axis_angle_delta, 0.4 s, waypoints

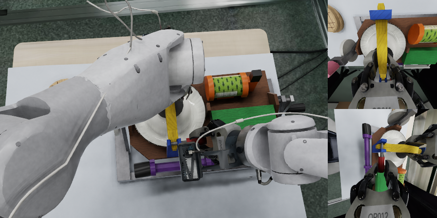R 366 -29 225, 33 54 -77, 90 7 43, 18. L 478 28 218, 19 0 -98, 4 -100 1, 24. Camera 129 62 1014, 37 -3 -93, -7 -100 0

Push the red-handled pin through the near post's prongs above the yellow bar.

right position: 0.0 0.9 0.0; rotation: -0.68 0.70 0.21 0.1; gripper: 0.0
left gripper: 0.0
